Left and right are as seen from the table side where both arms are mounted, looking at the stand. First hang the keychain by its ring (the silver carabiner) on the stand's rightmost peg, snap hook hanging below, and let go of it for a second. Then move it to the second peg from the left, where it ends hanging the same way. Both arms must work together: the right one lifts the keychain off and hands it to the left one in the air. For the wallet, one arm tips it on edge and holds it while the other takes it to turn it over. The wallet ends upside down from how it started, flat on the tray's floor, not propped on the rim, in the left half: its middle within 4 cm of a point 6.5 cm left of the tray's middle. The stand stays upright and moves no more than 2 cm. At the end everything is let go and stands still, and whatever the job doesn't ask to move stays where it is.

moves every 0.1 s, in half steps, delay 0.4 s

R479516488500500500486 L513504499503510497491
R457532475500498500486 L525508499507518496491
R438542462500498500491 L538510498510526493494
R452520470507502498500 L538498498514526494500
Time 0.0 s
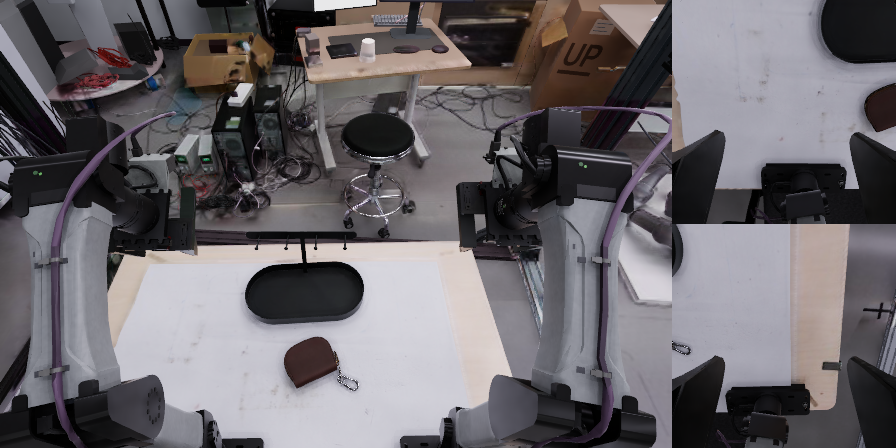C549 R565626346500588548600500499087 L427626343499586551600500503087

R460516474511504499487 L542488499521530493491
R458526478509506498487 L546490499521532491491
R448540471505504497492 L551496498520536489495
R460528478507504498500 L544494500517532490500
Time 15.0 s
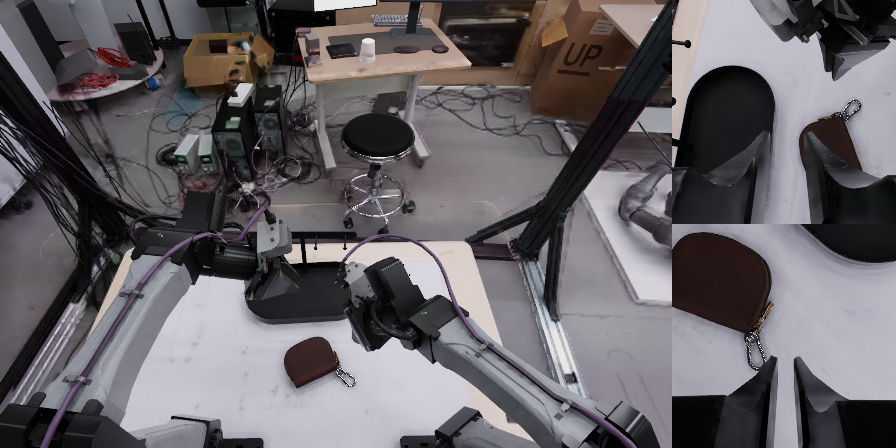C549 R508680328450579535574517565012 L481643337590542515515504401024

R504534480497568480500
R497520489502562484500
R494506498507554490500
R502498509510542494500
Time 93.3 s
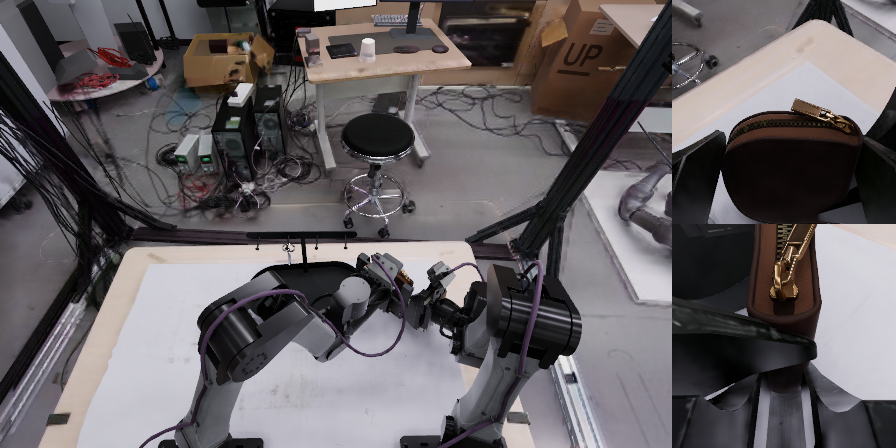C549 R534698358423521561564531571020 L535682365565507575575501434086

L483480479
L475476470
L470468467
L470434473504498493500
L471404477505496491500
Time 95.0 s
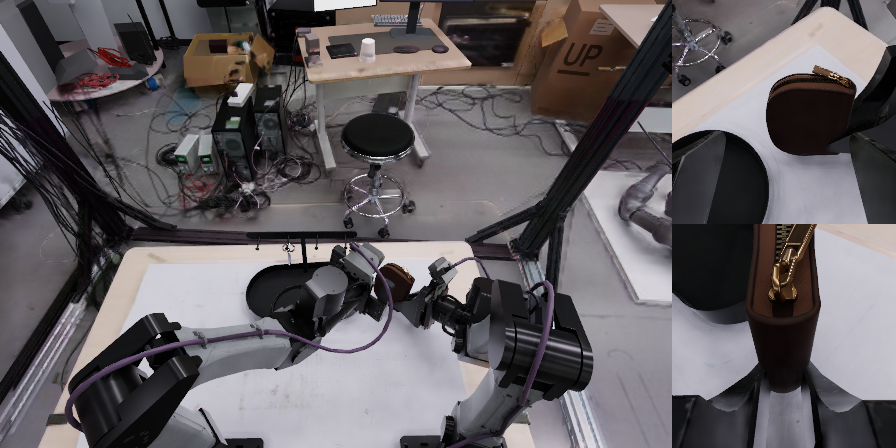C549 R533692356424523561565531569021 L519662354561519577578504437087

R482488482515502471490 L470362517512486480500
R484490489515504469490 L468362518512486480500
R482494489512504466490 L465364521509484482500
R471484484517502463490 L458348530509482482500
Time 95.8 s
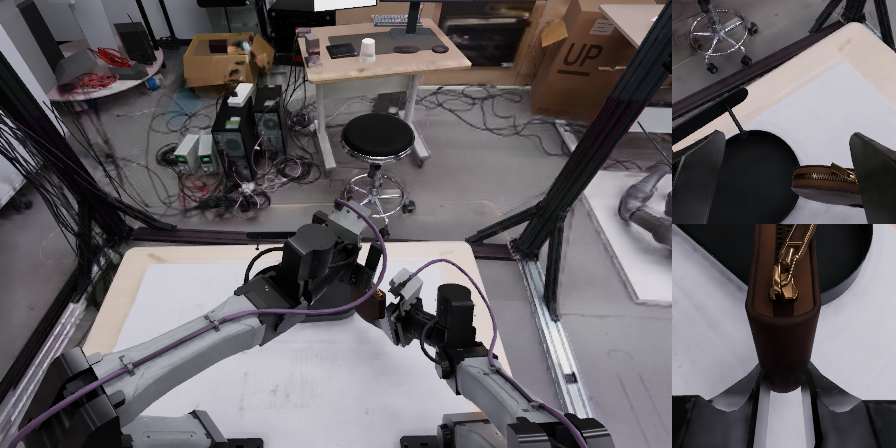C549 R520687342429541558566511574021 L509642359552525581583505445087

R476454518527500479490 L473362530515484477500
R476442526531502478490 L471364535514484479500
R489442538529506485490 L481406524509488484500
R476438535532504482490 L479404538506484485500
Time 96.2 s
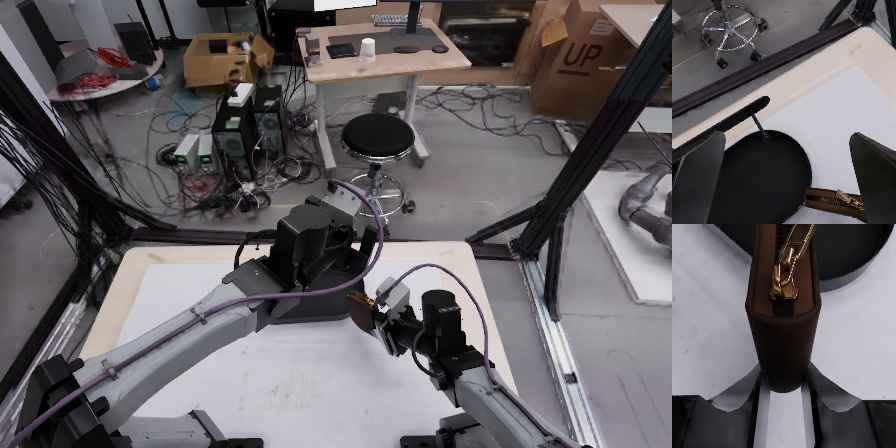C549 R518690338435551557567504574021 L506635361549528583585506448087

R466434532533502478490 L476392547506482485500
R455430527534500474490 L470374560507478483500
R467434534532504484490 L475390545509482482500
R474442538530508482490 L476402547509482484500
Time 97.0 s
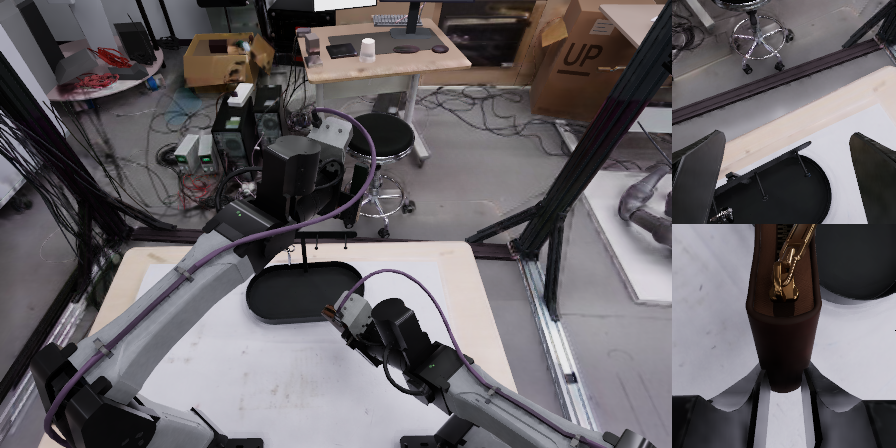C549 R510687333446562557560481578021 L499615373538528588591505458087

R447442541530504473490 L486442504511490484500
R428444542531500465490 L491438504513492483500
R427442546534500462490 L492432506518492482500
R432448556534502460490 L493428509518492480500
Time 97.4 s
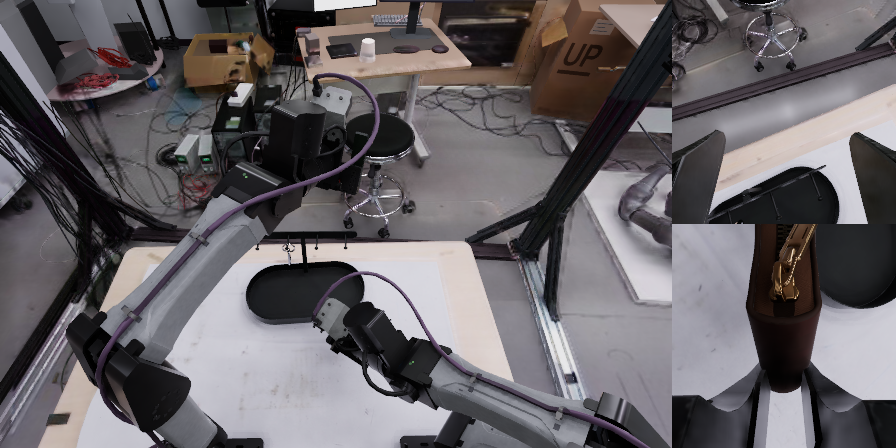C549 R506686332455567559555468577021 L498610382532532589593506465087

R434452558535502458490 L496432507518494482500
R434458562533502457490 L496440507517496484500
R434462562532500455490 L498456506514498487500
R435466569530500454490 L499470502510500493500
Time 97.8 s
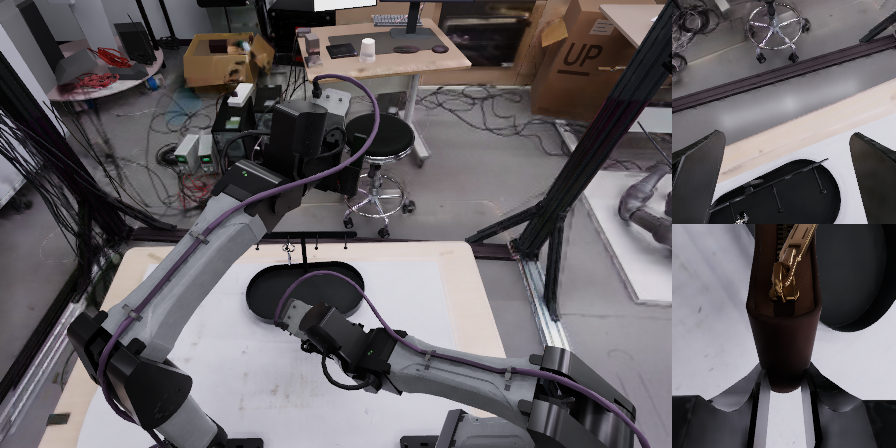C549 R497683335468571563544452576021 L497610382530534589594505466087

R436470571530498452490 L499478498507500496500
R442474573528498452490 L497484495
R449478569525496455490 L498490493
R458478561524496461490 L498494493
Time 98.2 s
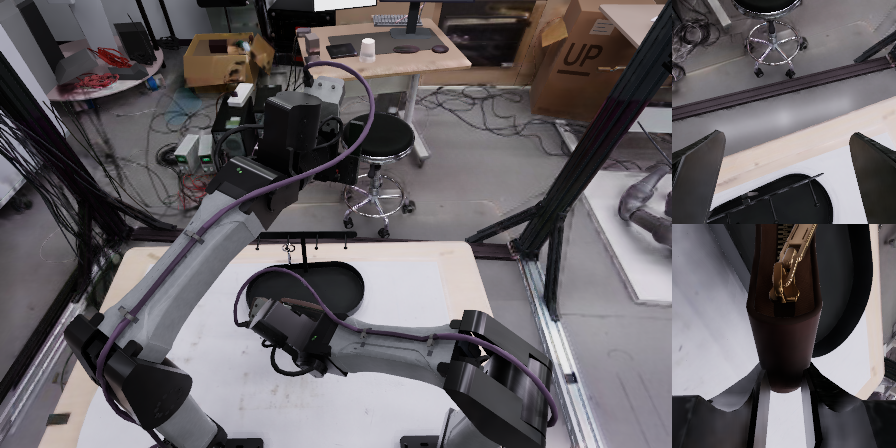C549 R486682341484571569529437572021 L497605383530528591595501468087

R464478552521496469490 L499500496
R472478548520498474490 L501506498
R475478543519498478490 L502510501
R476480539516498482490 L502512501
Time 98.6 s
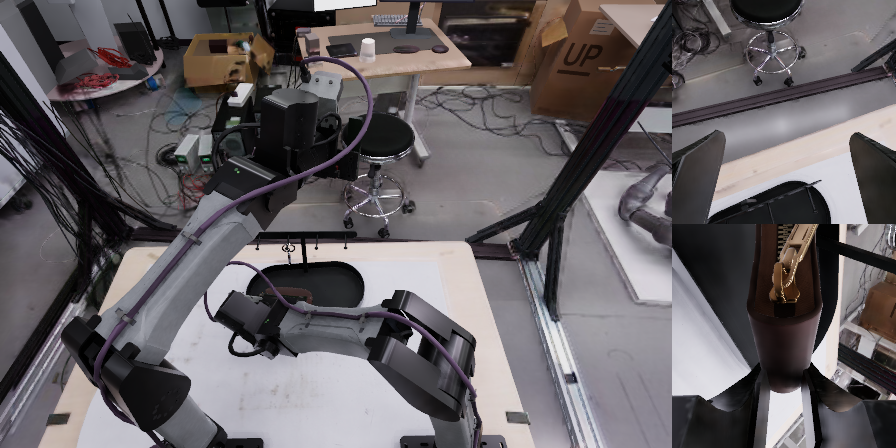C549 R477682350499568574513427567021 L497602383530524592595500469087

R478480535515498484490 L502510501
R479482536515500485490 L502510501
R482484534516500486490 L502510501
R482484534516500488490 L502510501
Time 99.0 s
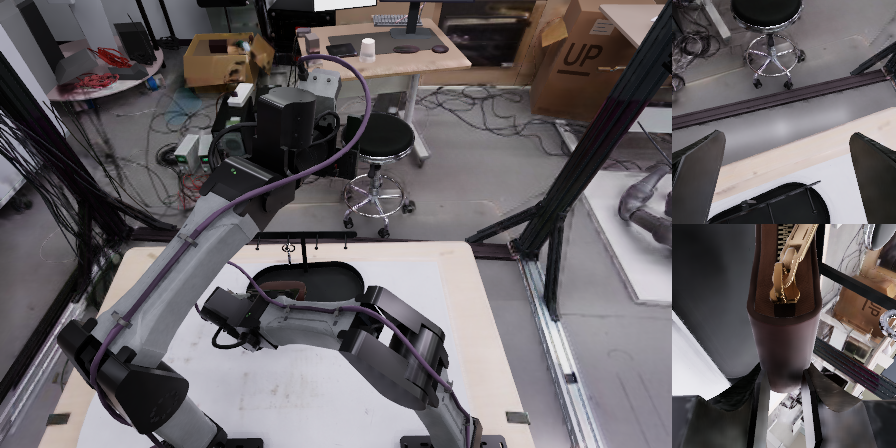C549 R473682355505564576502424564021 L496601383530523592595500469087

R484484533514500487490 L502510501
R485482529513502491490 L502510501
R490482526512502495490 L502510501
R493482523513502498490 L502510501
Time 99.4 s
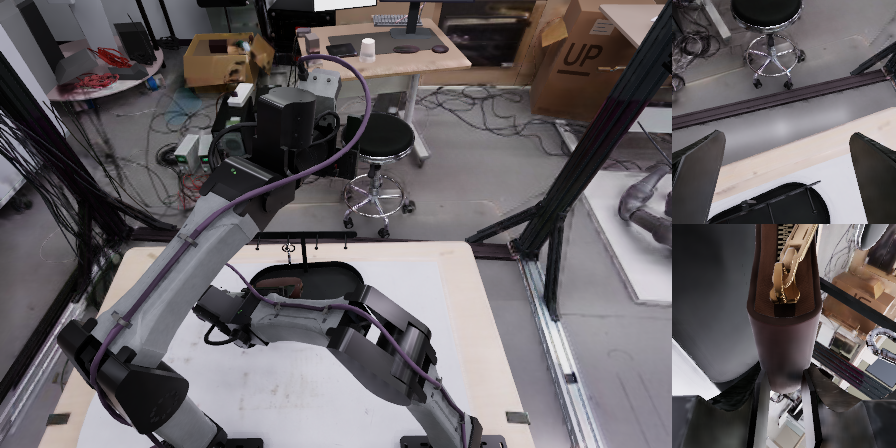C549 R471682357508563577497422563021 L496601383530523592595500469087

R494484521513502498490 L502510501
R494484521511502497490 L500508500
R493486519509502496490 L500506500
R494490515508500500490 L500504500
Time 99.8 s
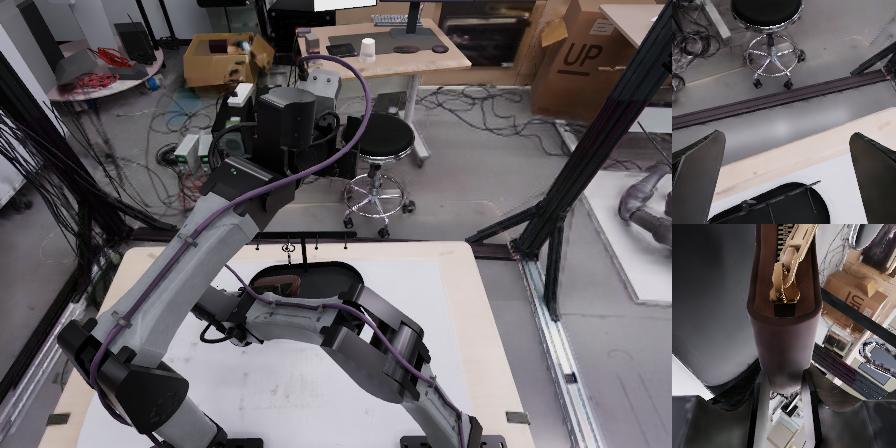C549 R470682358509562578495422562021 L496601383530524592595500469087

R496494507
R497498503
hold
hold
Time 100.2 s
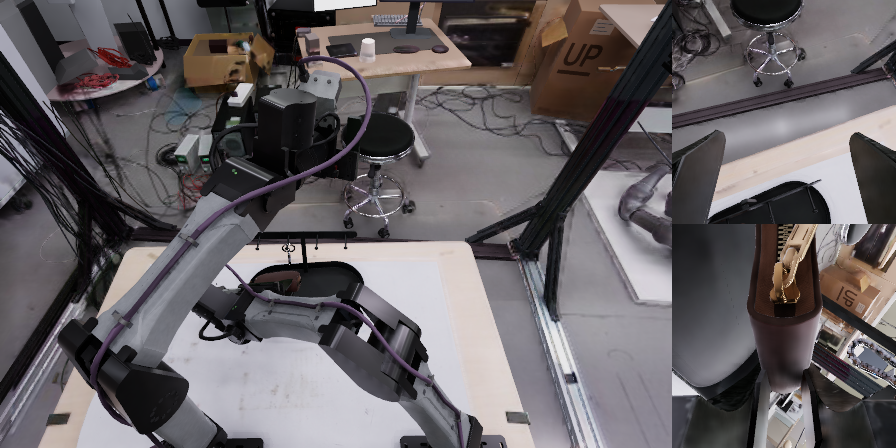C549 R469680360511559580493420560021 L496602383530524592595500469087

R501504498
R501504496
R503504497
R503504497
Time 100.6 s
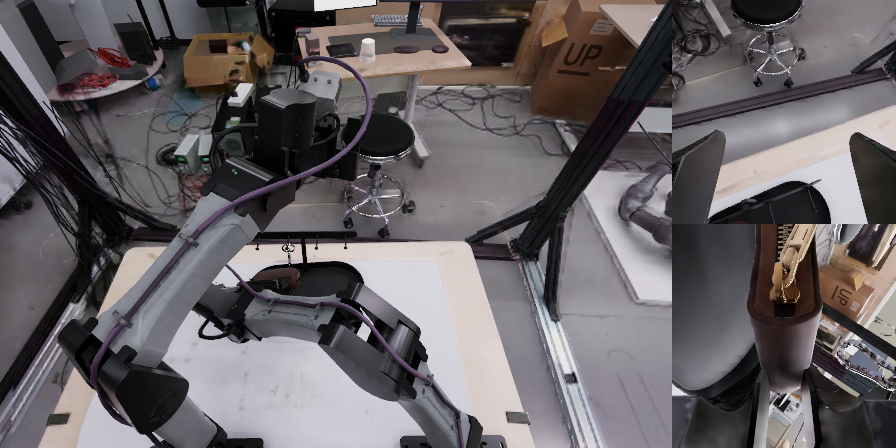C549 R469679361511557581493419558021 L496602383530524592595500469087

R501502496
hold
hold
hold
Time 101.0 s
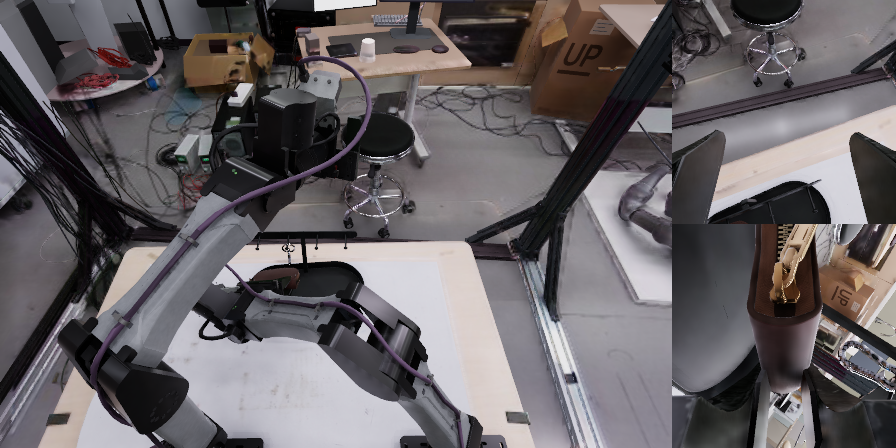C549 R469680361510557582493419558021 L496602383530524592595500469087

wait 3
R500514508
R499530516
R498544522
R498556529
R497558524
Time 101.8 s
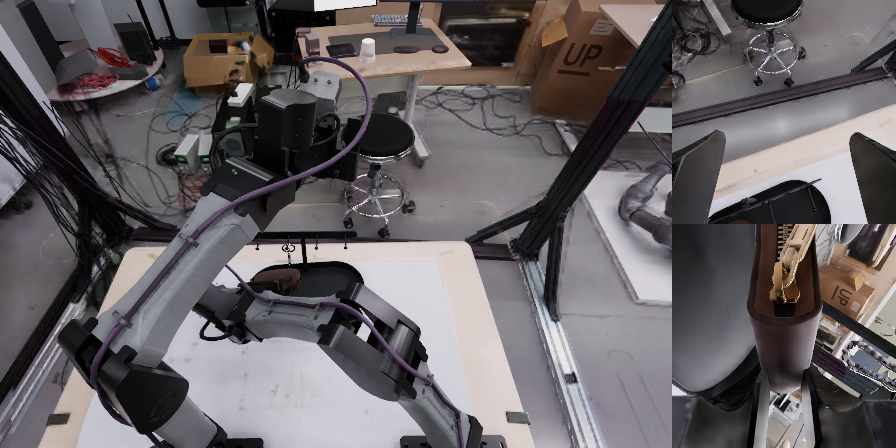C549 R469680361511557581493419558021 L496602383530525592595500469087

R498556516
R497548512
R495542509
R496542505484498498522
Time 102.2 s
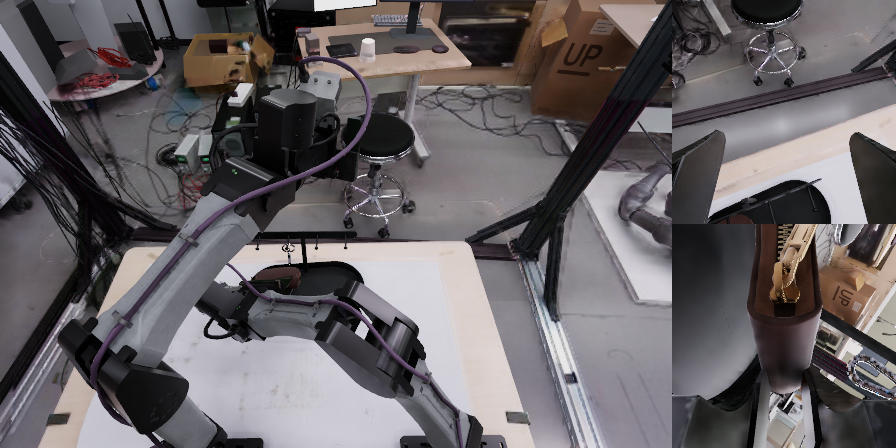C549 R469683364510556582495418557021 L496602383530525592595500469087

R498542499471498494522
R500542492462500493528
R500536485459500492511
R504538478460500493507
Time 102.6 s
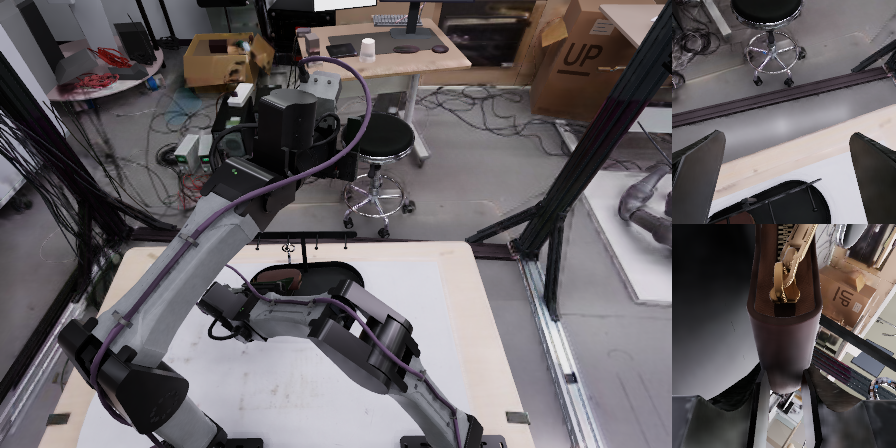C549 R469688365510556582495418557022 L496602383530525592595500469087

R508542473460500493500
R511542470463500492500
R510536472465502492500
R506516473473502494500
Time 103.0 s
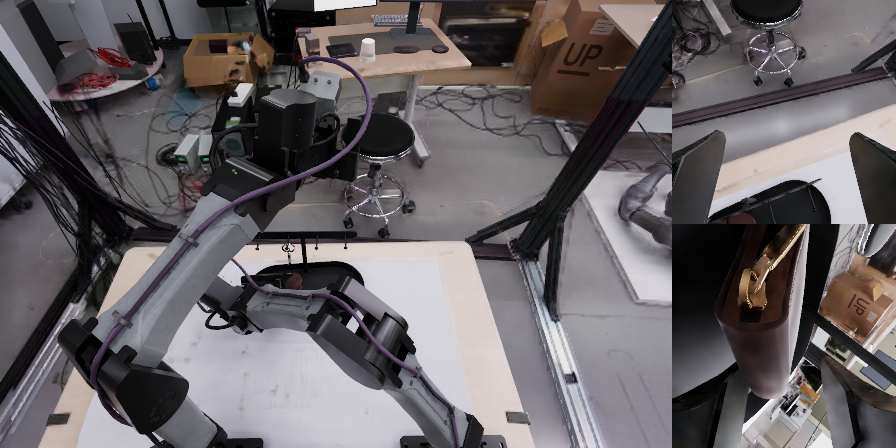C549 R468690365510566575493426566051 L496602383530525592595500469087

R503500474481502495500
R503488474487502496500
R501480473490502497500
R500458471490502499500
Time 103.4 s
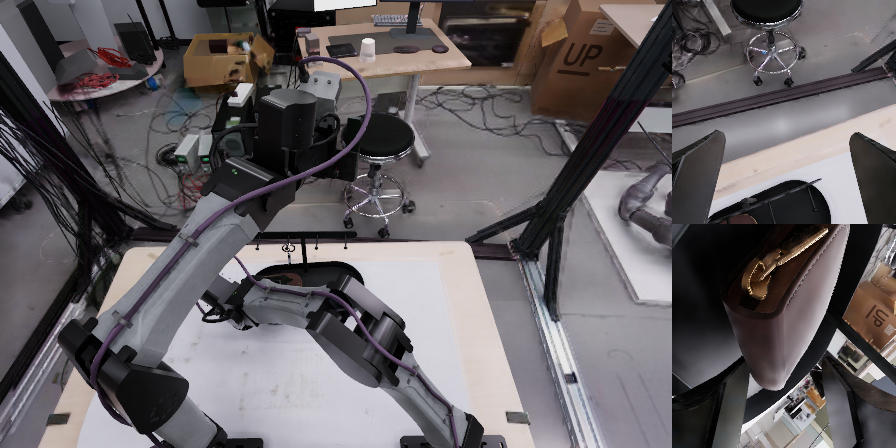C549 R468693362511575565491435576051 L496602383530525592595500469087

R492436469492500500500
R463422454491492508512
R440416441488484513512
R438428439487480515514
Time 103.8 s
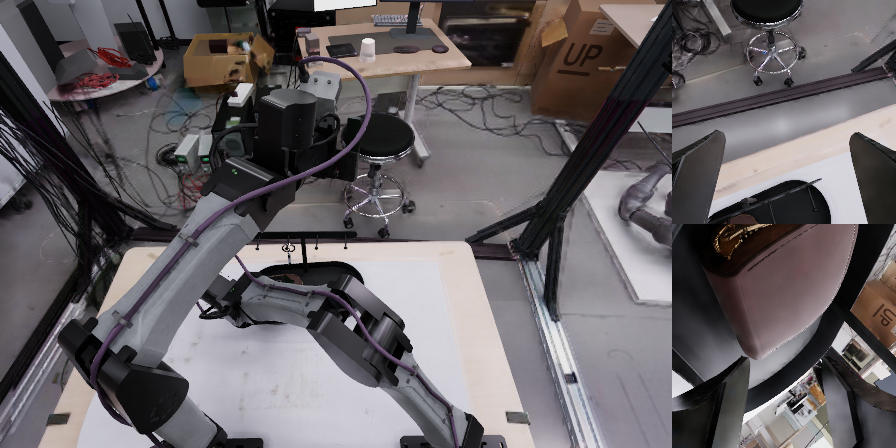C549 R470692360514577562491439578051 L496602383530525592595500469087

R447440445488482513508
R466456457487486509505
R473464470490490507500
R478466475490490507500
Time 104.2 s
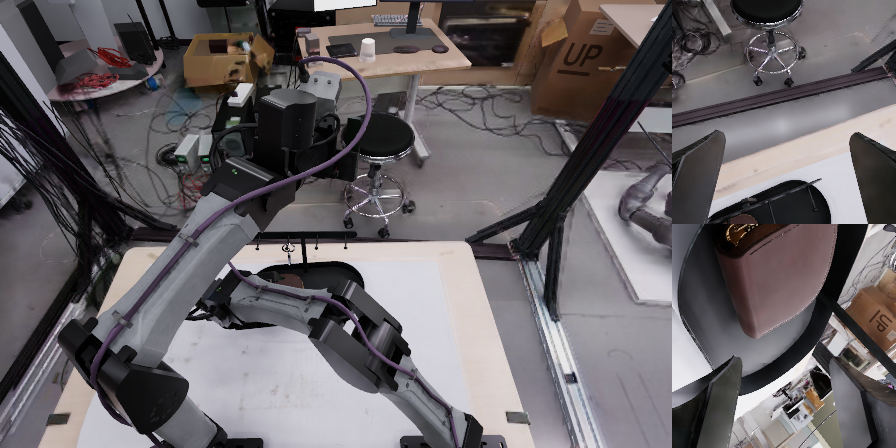C549 R464685356510578561488440579064 L496602383530525592595501469087

R478470475490490506500
R478470475490490506500
R478470475492490506500
R480474476492490506500
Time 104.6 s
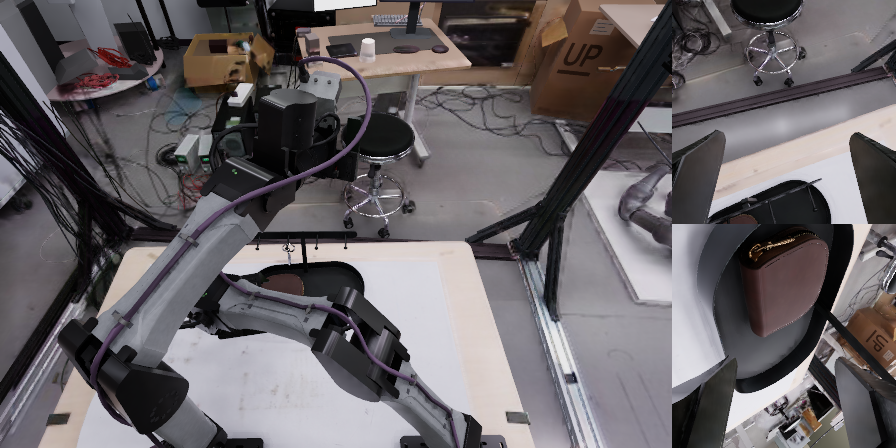C549 R457681351503580560487441580070 L496602383530525592595501469087

R482476476493490504500
R485476479493490504500
R488474484493492504500
R490476485495494503500
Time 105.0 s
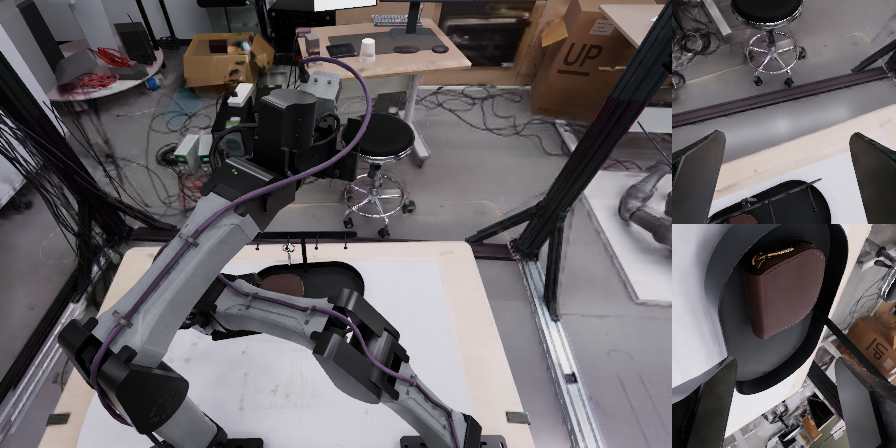C549 R455679349499581558486442580070 L496602383530525592595501469087

R491474487495494503500
R493476488495494503500
R493478488495494503500
R495480488495496503500
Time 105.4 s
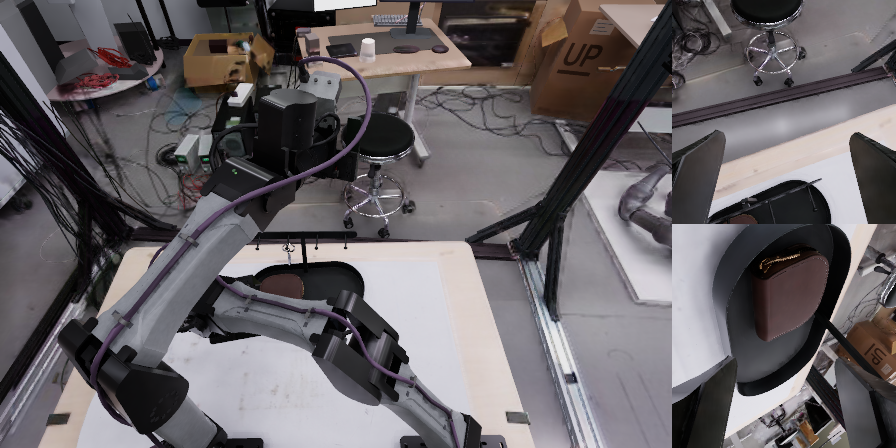C549 R454679348498582557485443581070 L496602383530525592595501469087

R496482491
R497486495
R501490498
R500496500
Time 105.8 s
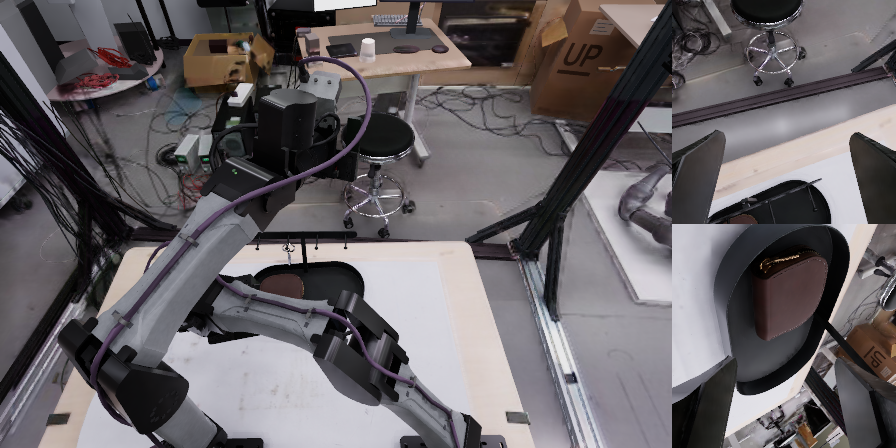C549 R453678347497583556484444581070 L496602383530525592595501469087

hold
hold
hold
hold
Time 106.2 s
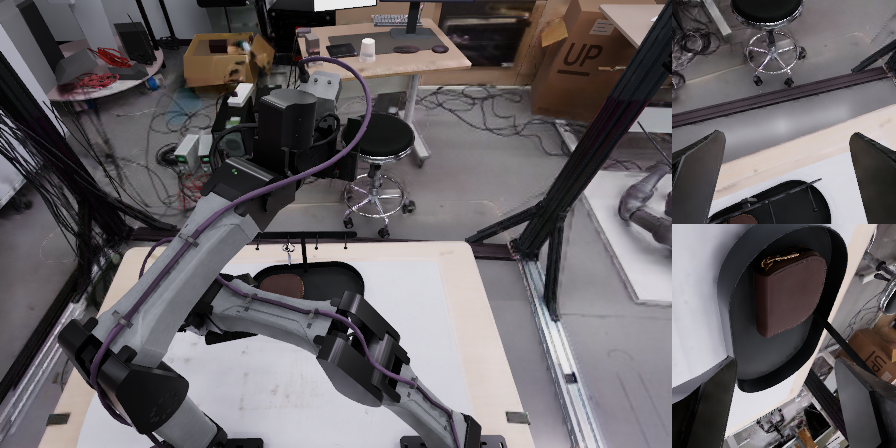C549 R453676346496583555483445582070 L496602383530525592595501469087

hold
hold
hold
hold
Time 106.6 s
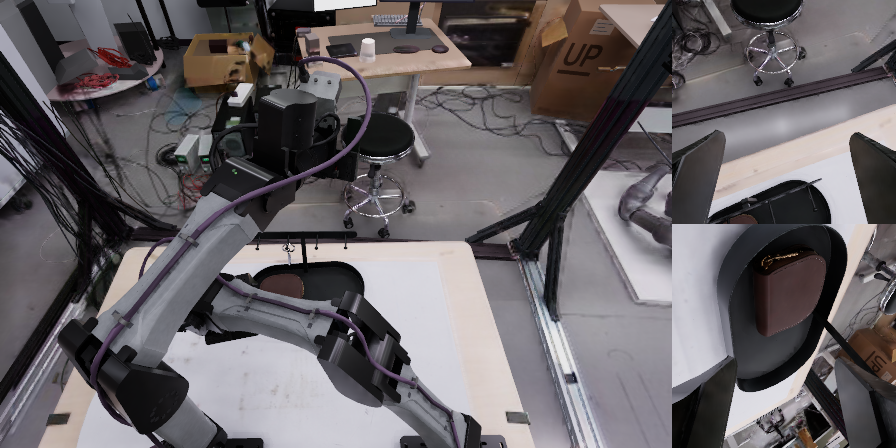C549 R453676346496583555483445582070 L496602383530525592595501469087

hold
hold
hold
hold
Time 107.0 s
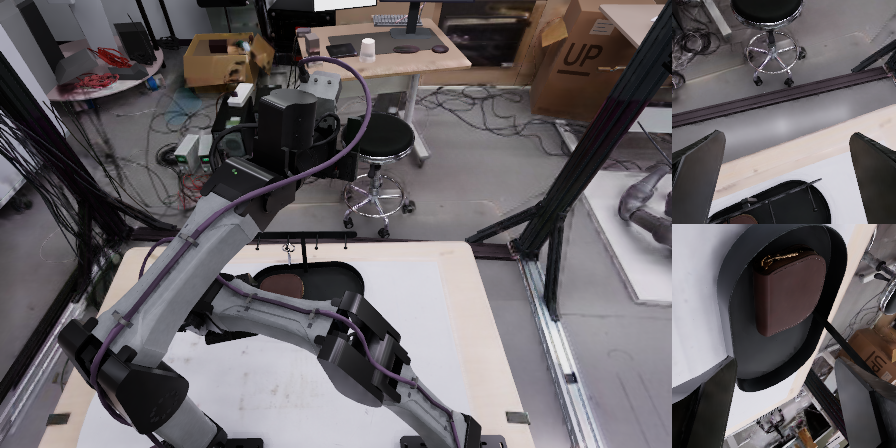C549 R453676346496583555483445582070 L496602383530525592595501469087

hold
hold
hold
hold
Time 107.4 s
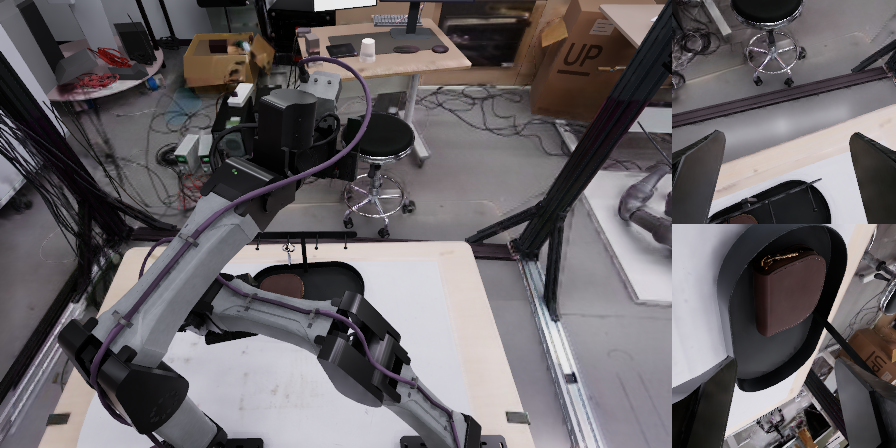C549 R453676346496583555483445582070 L496602383530525592595501469087

done
